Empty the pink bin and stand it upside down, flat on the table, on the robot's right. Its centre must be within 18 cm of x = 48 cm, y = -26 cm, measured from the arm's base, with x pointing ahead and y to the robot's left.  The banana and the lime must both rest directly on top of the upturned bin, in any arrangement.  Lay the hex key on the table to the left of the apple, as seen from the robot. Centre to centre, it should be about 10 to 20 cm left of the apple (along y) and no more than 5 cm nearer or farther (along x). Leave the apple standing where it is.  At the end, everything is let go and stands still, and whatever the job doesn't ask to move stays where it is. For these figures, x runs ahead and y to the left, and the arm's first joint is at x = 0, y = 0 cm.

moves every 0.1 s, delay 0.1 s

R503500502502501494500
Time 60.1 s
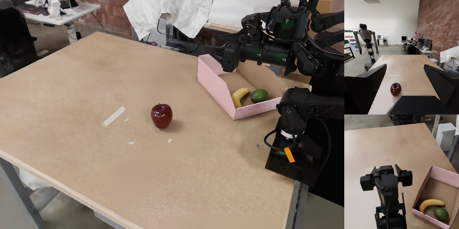C539 R530573419414507551551501586080

R505501504504501489500
R508500506506501484500
R508500506506501482500
R509500506506502482500
R508501507506502482500
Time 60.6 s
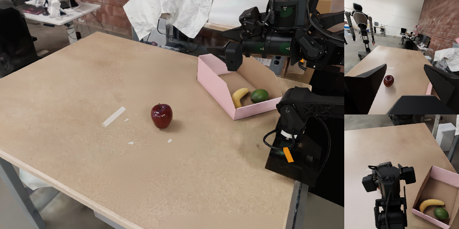C539 R533573421418522553550483585080

R509500507506502481500
R509500507507501481500
R510501508506501481500
R511500508506500481500
R512499509505499481500
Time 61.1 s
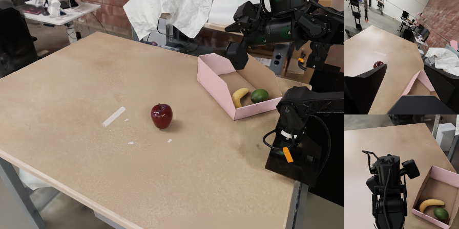C539 R538573424430541558543459581080

R513500509504499481500
R514501510503498481500
R514500510503496481500
R515500512502495481500
R515500511501494482500
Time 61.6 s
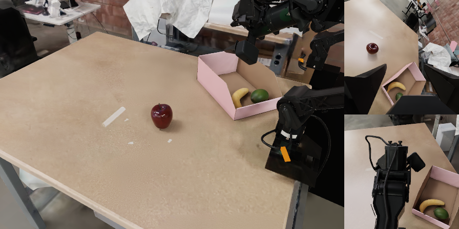C539 R545574429445559559523443579080

R517500512499493482500
R518500513498492482500
R519500513497492482500
R518501513497491483500
R519500514496491483500
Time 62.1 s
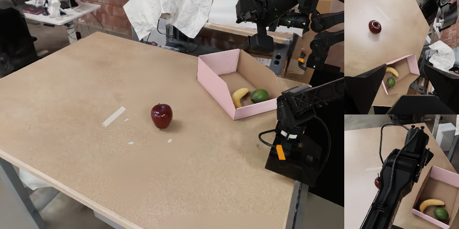C539 R553574436459576550494443582080

R519500514496491483500
R519500514496491483500
R520501514496491483500
R519503514496491483500
R519504514496491483500
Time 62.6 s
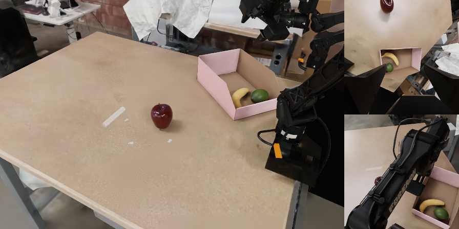C539 R563576443476590538466456583080

R519506514495490484495
R520508514494490484495
R519512513494489485500
R519514513493489485500
R518519513492489486500
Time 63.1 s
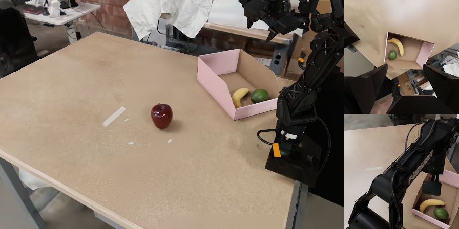C539 R572580450496597526442477578076

R516522512491488487500
R515529511490488489500
R514532510489488491500
R509523506492492495500
R507523505493493496500
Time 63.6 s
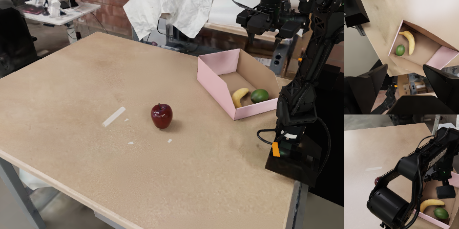C539 R580593455511599510425501566076

R508529505491492496500
R507529504491492496500
R507528505491492496500
R507528505492493496500
R507525504492493497500
